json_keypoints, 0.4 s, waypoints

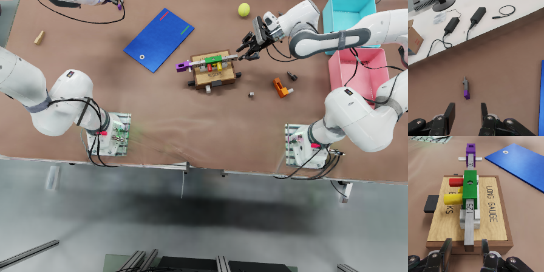R 380 -138 139, -15 69 -70, 97 23 1, 41. L 625 525 194, 70 4 -72, -24 -93 -29, 36. Camera -246 9 1035, 22 1 -98, 6 -100 0
{"right": {"points": [398.4, -220.9, 223.3, 350.3, -144.7, 138.4, 409.5, -130.8, 139.1]}, "left": {"points": [541.5, 519.5, 279.8, 618.2, 498.8, 185.6, 631.7, 550.2, 201.8]}}

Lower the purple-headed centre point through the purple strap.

{"right": {"points": [398.1, -221.1, 223.7, 350.7, -145.2, 138.3, 409.2, -131.5, 139.1]}, "left": {"points": [565.8, 555.1, 204.8, 648.7, 518.7, 121.2, 658.8, 573.7, 126.2]}}
